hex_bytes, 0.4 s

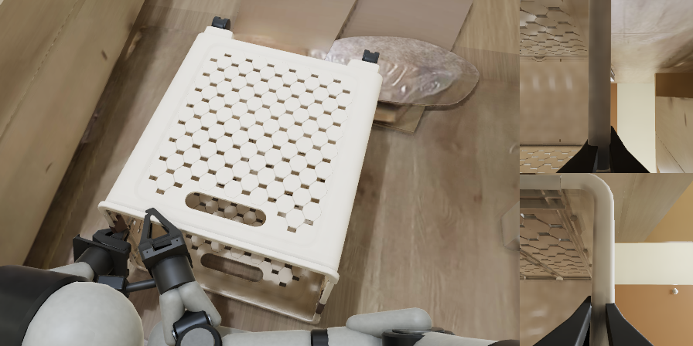R -174 690 319, -41 3 91, 1 -100 3, 8. L -259 832 354, 26 50 83, -95 0 30, 4. Camera 986, 0 86 50, 100 0 0

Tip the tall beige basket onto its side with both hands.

8347667E17C67FC7D5FFF8808218367F97CA803FFF
